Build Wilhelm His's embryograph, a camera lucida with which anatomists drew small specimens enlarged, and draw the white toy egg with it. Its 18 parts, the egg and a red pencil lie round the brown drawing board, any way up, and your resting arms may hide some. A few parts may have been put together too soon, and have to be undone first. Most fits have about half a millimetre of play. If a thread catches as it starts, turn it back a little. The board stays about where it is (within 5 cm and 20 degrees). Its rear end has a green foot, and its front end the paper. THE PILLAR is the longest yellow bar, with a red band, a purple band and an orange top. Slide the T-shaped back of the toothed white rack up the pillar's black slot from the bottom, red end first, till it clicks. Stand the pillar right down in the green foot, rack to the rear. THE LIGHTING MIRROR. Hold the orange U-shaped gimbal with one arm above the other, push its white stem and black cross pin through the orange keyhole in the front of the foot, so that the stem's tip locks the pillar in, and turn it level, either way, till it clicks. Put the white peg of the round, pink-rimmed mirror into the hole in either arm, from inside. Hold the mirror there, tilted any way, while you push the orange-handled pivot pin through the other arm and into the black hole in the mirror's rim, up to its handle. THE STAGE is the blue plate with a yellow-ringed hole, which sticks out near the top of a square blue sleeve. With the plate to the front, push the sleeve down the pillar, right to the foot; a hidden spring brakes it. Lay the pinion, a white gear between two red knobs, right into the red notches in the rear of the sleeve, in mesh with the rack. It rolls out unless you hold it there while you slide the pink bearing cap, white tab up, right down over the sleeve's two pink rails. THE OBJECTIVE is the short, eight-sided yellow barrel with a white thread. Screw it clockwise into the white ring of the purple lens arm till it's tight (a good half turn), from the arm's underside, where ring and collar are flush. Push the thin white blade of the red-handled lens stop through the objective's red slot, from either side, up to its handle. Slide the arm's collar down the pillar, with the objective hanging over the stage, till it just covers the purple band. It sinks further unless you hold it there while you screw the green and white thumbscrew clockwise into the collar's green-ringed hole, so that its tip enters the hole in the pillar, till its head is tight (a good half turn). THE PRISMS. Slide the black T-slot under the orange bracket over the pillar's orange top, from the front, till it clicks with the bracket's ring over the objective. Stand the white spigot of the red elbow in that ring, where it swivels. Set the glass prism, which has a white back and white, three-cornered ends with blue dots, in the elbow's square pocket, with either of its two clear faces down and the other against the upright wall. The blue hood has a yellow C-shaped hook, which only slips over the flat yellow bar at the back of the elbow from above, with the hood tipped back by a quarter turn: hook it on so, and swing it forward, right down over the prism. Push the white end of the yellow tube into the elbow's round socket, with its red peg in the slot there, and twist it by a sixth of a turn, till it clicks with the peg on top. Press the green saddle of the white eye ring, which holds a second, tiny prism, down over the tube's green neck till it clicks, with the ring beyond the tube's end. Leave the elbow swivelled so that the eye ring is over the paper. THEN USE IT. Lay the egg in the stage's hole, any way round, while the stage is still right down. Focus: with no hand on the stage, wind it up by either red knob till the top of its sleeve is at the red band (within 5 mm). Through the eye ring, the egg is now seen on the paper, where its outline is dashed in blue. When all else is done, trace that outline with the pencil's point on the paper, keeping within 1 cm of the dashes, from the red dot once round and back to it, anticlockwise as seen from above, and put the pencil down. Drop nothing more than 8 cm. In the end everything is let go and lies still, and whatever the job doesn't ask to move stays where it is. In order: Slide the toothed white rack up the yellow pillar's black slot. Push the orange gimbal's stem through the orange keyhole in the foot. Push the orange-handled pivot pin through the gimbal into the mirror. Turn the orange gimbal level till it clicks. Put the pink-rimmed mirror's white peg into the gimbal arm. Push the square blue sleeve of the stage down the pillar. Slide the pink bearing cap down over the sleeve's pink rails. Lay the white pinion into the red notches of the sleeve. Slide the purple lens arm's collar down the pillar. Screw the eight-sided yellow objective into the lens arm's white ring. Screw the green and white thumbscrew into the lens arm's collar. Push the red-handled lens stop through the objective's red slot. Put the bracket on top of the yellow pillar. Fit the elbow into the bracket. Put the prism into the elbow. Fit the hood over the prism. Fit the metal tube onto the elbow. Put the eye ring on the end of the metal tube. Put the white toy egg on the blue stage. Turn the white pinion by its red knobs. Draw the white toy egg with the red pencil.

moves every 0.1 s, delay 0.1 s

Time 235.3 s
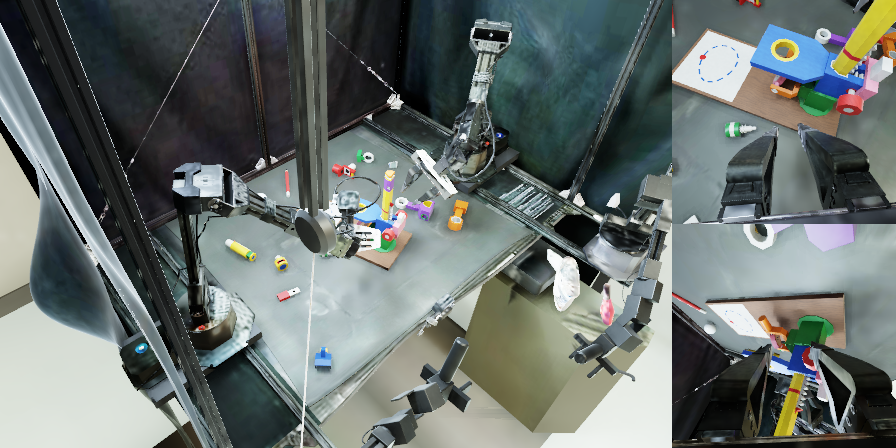C545 R548725505443582500553537424039 L509726469515564575599490489021

R509505501495510494500 L472506490497488500500
R509506501496510493500 L470506489497488501500
R510506501495511493500 L468507488497486501500
R509505501496511493500 L470506489497487501500
